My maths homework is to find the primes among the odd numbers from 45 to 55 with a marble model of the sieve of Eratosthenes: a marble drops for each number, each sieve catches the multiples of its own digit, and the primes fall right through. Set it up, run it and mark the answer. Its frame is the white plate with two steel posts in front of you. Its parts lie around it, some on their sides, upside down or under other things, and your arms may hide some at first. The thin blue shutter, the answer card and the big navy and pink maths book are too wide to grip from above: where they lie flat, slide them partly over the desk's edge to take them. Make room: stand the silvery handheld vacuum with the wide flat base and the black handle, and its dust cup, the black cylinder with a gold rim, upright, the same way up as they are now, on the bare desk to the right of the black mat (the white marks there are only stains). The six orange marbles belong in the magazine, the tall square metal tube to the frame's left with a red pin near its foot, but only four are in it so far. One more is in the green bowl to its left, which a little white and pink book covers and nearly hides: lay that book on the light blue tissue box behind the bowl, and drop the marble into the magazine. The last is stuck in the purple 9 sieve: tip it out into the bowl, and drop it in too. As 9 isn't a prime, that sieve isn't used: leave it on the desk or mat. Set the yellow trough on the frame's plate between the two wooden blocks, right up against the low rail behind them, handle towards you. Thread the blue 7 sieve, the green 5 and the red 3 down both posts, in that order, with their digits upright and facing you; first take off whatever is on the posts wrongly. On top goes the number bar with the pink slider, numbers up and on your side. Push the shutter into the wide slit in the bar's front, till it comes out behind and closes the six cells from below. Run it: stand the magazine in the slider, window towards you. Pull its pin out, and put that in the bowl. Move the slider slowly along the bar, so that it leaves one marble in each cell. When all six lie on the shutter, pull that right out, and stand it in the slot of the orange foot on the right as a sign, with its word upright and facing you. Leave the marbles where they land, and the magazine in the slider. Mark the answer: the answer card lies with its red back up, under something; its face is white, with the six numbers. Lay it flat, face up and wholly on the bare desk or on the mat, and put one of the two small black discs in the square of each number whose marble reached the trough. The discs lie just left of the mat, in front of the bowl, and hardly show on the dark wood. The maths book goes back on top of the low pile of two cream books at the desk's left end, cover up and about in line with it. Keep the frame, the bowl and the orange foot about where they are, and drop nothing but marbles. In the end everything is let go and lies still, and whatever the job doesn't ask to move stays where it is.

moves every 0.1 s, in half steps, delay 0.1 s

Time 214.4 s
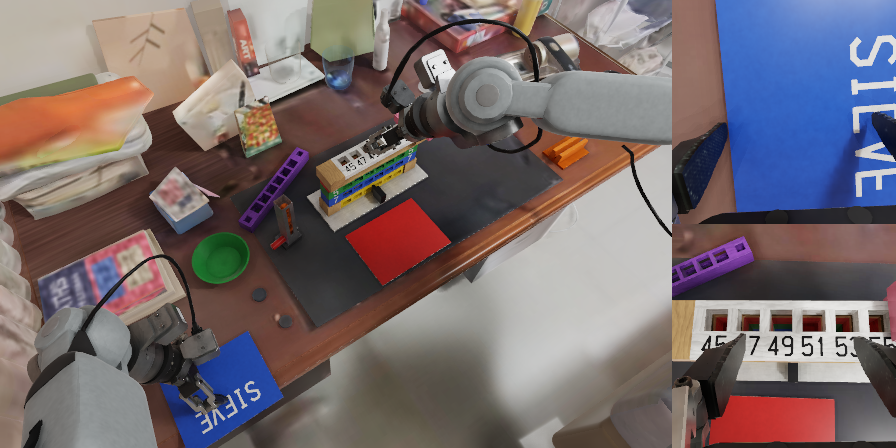C559 R518660393468583546582500557075e632592336 L444705292526596506553491416093e466588221

R497490503 L508502484
R497490503 L508502484
R499492504 L506502490
R499494502e501508503 L504502495
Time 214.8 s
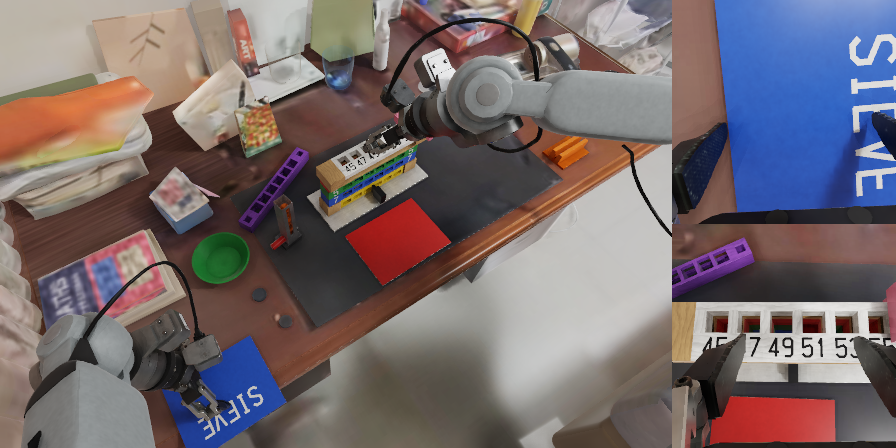C559 R518660393468583546582500557075e632592336 L445705290526596506553491416093e466587219

R500496500e501510503 L501502496
L501502496
hold
hold
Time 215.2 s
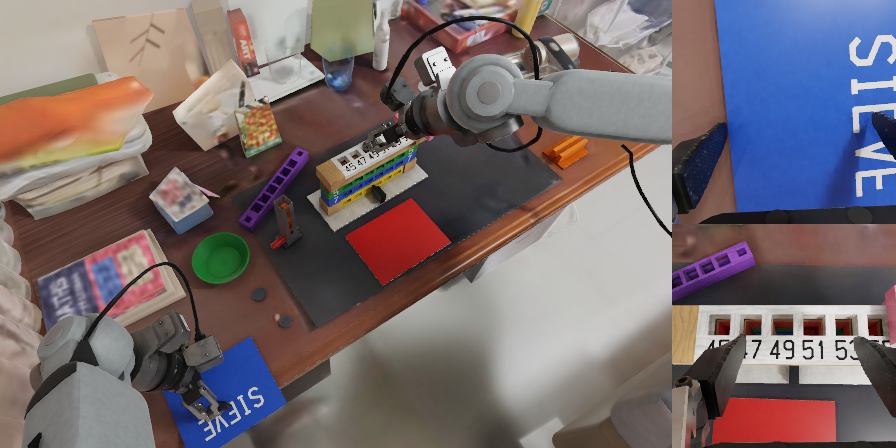C559 R518659393467582547582501557075e633593336 L445705290526596506553491416093e466587218

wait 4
L502472501503500499500
L503442503505500498500
L510412530520500497460
L518400548534500494460
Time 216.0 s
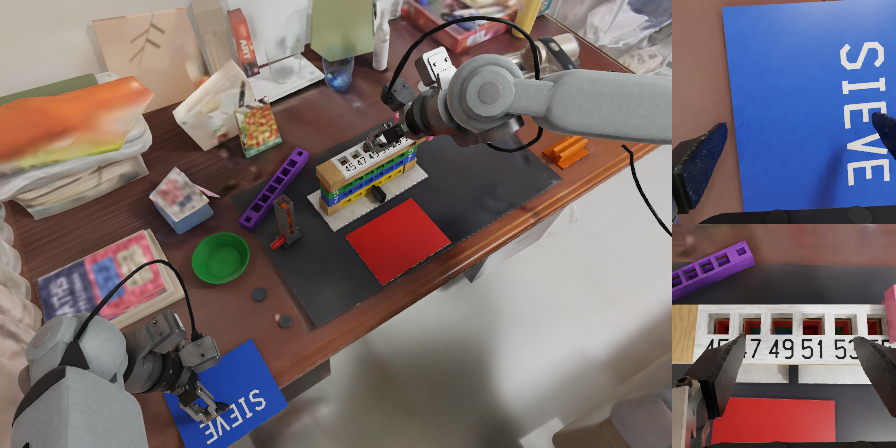C559 R518659393468582546582501557075e633593337 L446698289528596509553492415088e467586214

L525398551543500493460
L527400547545502496468e499522399
L529408537541504499480e497538396
L529412535543504500490
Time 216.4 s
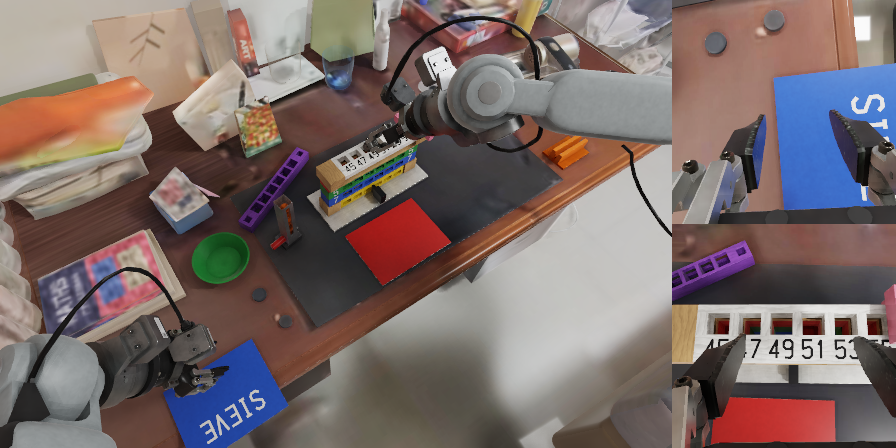C559 R518659393468582546582501557075e633593337 L450680297531589533553513416040e467588196

L530420527544504502500
L530428518543504504500
L529438509541504505500
L528442505543504506500
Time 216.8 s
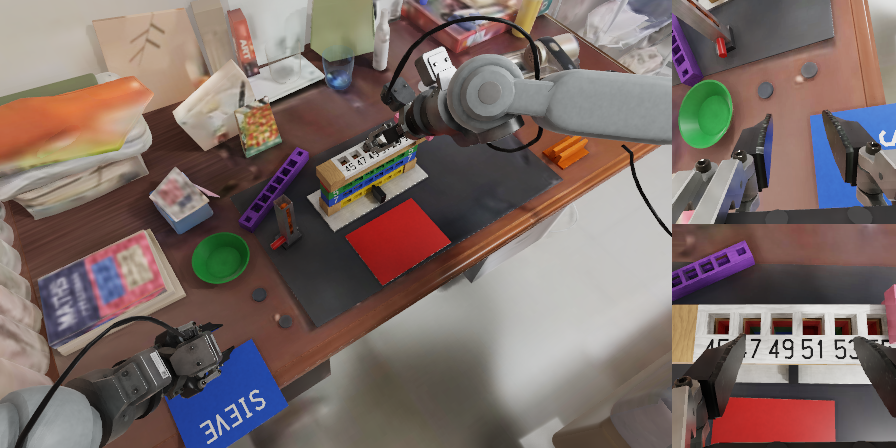C559 R518659393468582546582501557075e633593337 L455667301530577556550538422034e468606177

L530450501544504508500e528796472
L533442509553504508500e550728487
L521454485547502512500
L515482472540500513500
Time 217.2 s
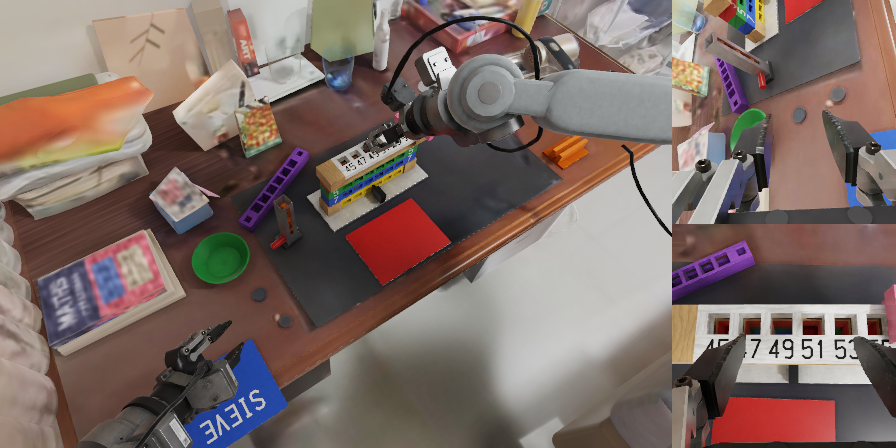C559 R518659393468582546582501557075e633593337 L460660300527560575544562435034e475650168

L513500466537500514500e585590453
L508508462537498516500e590566445
L504528452534498517500
L502538449534498517500
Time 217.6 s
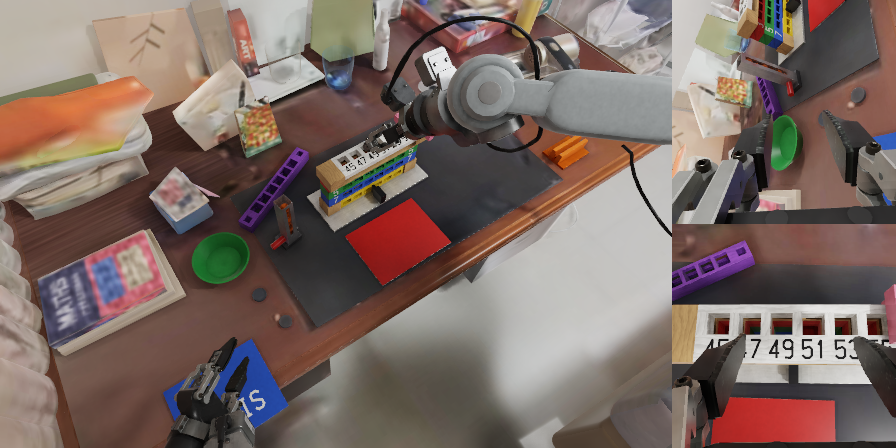C559 R518659393468582546582501557075e633593337 L462661293521540589535582454034e492670161

L497546452532496517500e609568478
L495550453530496516500e602554486
L494544461519498512500
L488544465512494507500
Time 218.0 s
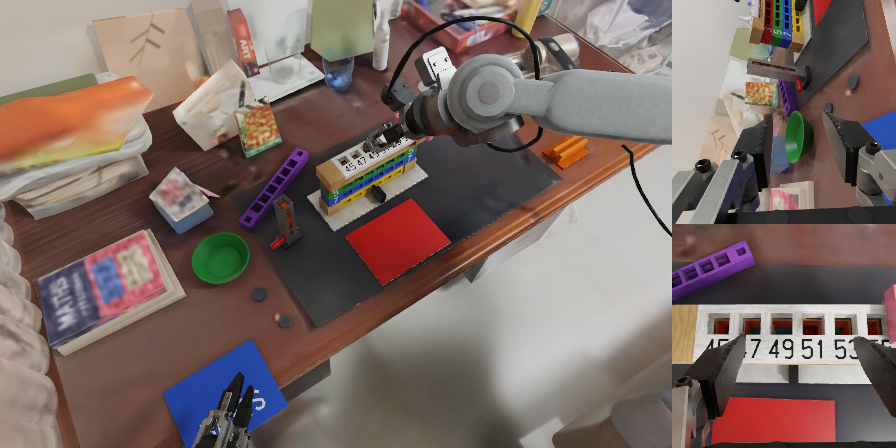C559 R518659393468582546582501557075e633593337 L463671284517523596524593473034e513685159

L487522478509496504500
L491506490506498500500e552618687
L486478503509500504500e523576646
L484474507510498502500e503526563
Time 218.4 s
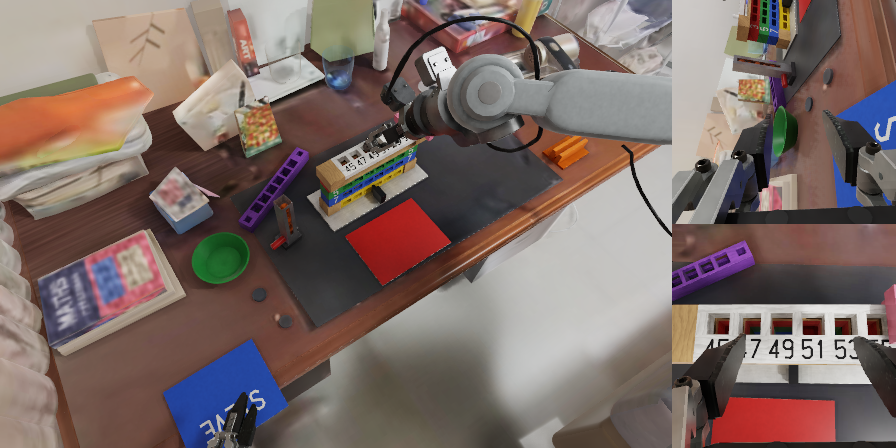C559 R518659393468582546582501557075e633593337 L463677280515522596523594475034e524699175

L490490498
L495500496
L495498496
L495498496
L494500498
L494500498
L496500499
L496500499
L497500497
L495500496
L494500498
L493508491498496499500
L492514488
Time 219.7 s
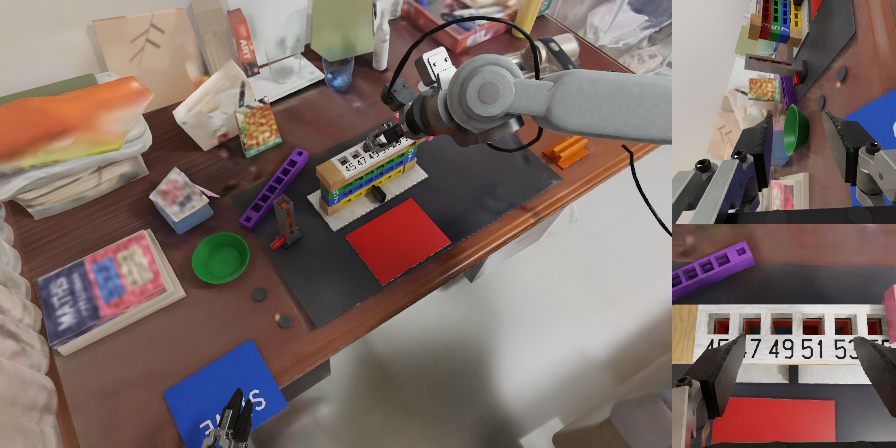C559 R518659393468582546582501557075e633593337 L462676281514519597523595478034e525702181

L495510490
L496502494
L495500496
L497500497
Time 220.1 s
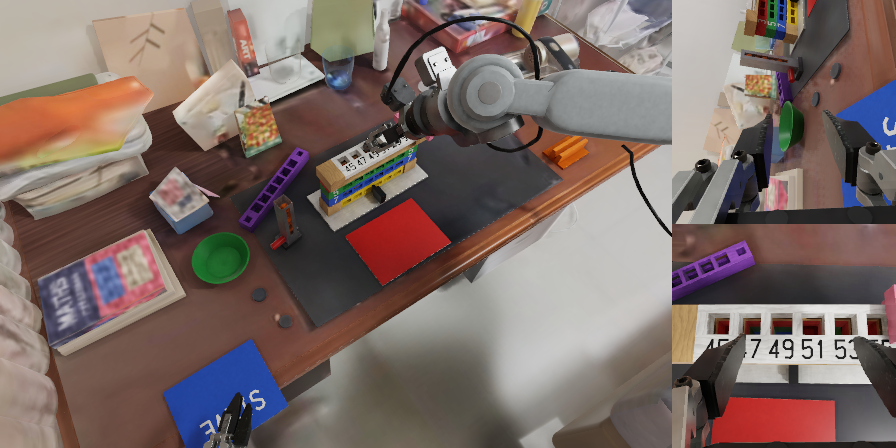C559 R518659393468582546582501557075e633593337 L462677280513520597524594477034e526702181

L497500497
L496500499
L494500498
L494498498
L497498497
L497498497
L496498499
L496498499
L497498497
L497500497
L499474504490486503500
L500448511478474507500
L500446496494482521500e505484453
L494474472507492533500e529480432
L488540454508500523500
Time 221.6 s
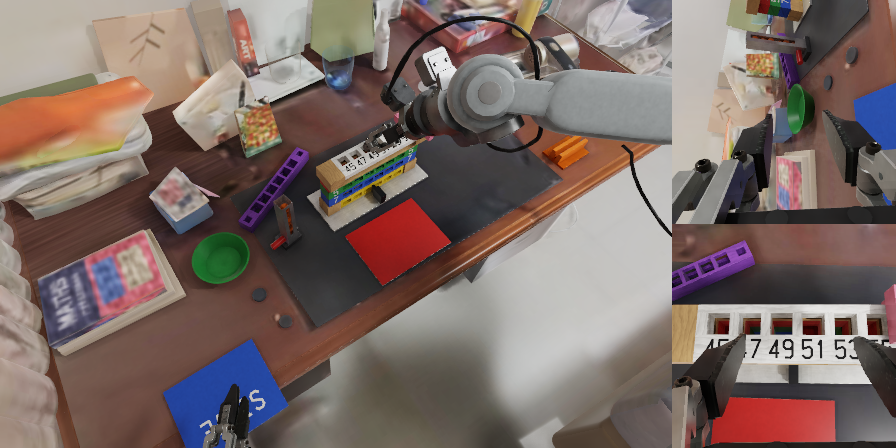C559 R518659393468582546582501557075e633593337 L461670280499526596518595474034e526699175

L490556464514508514500
L497564469504508506500e440238247
L505582465508514507500e420230304
L512576470507514505500e428278371
